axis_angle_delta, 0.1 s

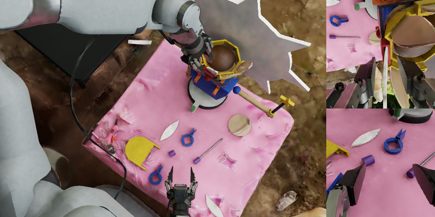R 279 14 70, 72 50 -49, 61 -79 8, 64. L 520 137 369, 17 -35 -92, 99 4 16, 28. Camera 158 -1 1275, 20 16 -97, 64 -77 0

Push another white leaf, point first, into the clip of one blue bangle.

right position: -3.4 1.2 -1.5; rotation: 0.56 -0.49 0.67 2.3; gripper: 6.5
left position: -0.6 1.3 3.0; rotation: -0.09 -0.47 0.88 0.3; gripper: 3.1
